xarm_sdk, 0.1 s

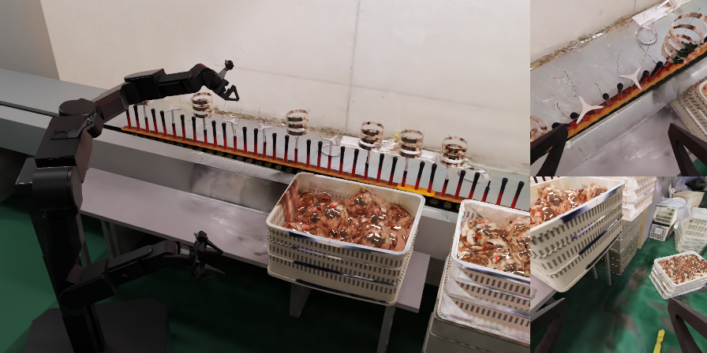R 557 -239 280, 93 -3 -36, -3 -100 0, 99. L 661 469 537, 62 32 -72, 46 -89 0, 99. Base. Camera 531 -1429 1425, 12 82 -56, 99 -14 0
right.set_servo_cartesian([556.7, -238.8, 279.5, 179.7, -68.8, -1.4])
right.set_gripper_position(841)
left.set_servo_cartesian([660.8, 468.7, 536.8, 179.9, -44.2, 27.4])
left.set_gripper_position(844)
base.move(0.0, 0.0, 0.0)

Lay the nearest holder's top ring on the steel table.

left.set_servo_cartesian([660.8, 468.8, 537.0, 179.9, -44.2, 27.5])
left.set_gripper_position(842)
base.move(9.2, -4.4, 0.0)
